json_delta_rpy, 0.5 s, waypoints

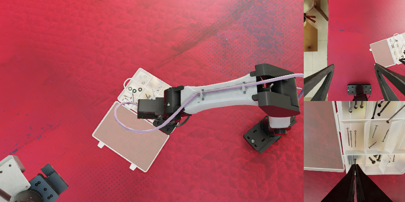R 236 -30 44, 2 1 -100, 30 -95 -1, 2. L 277 353 299, 44 -1 -90, 1 -100 2, 90. Camera 125 126 923, 23 -18 -96, -62 -79 0

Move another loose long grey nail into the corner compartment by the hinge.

{"right": {"position": {"x": -0.7, "y": -0.8, "z": -18.9}, "rotation": {"roll": -1.3, "pitch": 1.1, "yaw": -0.6}, "grip": 0.00}, "left": {"position": {"x": -0.1, "y": 0.0, "z": 0.1}}}
